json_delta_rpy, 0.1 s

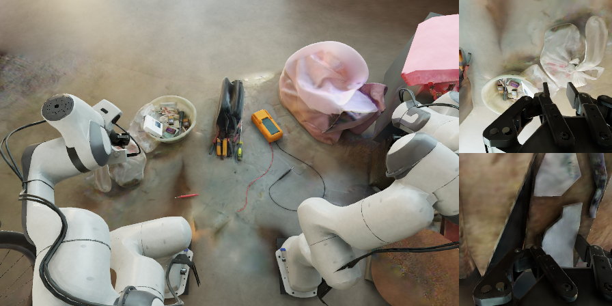R 407 -706 141, 0 0 -100, 12 99 0, 50. L 315 407 335, 26 3 -97, -15 99 0, 31. Camera -120 32 1117, 46 -1 -89, -1 -100 1

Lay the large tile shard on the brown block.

{"right": {"grip": 0.18}}
